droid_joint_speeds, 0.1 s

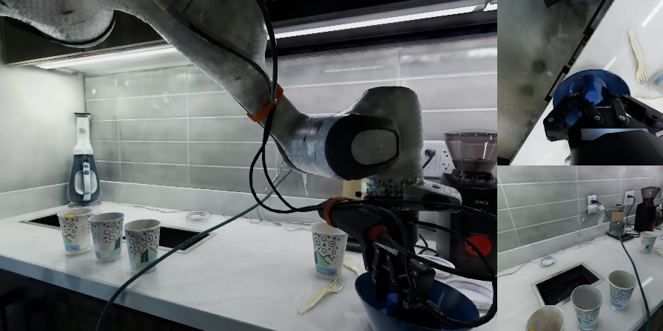R joints -9 33 -5 -95 2 134 7, 687 -160 54, 8 -3 -100, 34 94 0, 45. Camera 254 -402 327, 52 85 -10, 85 -53 0

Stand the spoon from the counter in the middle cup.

[0.00, -0.04, 0.00, 0.01, -0.01, -0.05, 0.01, 0.48]
